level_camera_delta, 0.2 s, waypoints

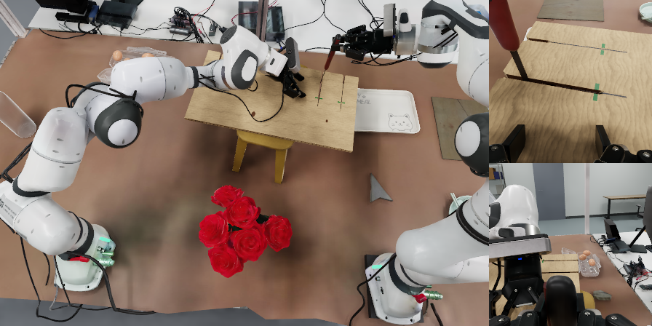R 310 790 821, -94 27 20, 21 1 98, 31. L 222 939 765, 74 68 0, 0 0 -100, 71. Camera 1196, 2 90 44, 100 -2 0

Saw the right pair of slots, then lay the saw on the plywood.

R509498552510500498469 L502514501500501501499
